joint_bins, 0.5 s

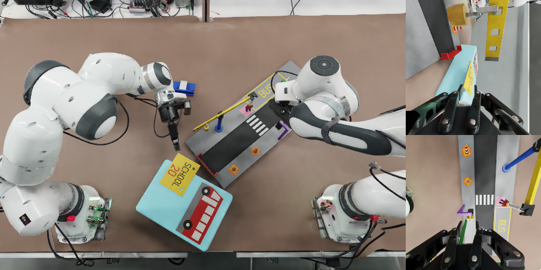R joints 8 -23 31 -157 10 138 -99, 312 -303 183, 6 -6 -100, 77 63 0, 34. L joints -52 42 19 -107 -56 73 69, 200 132 125, -95 -25 -21, -19 -8 98, 29. Camera -80 21 1045, 34 1 -94, 0 -100 -1

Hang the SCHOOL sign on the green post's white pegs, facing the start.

128 128 128 128 128 128 128 102 128 135 118 121 121 127 133 89
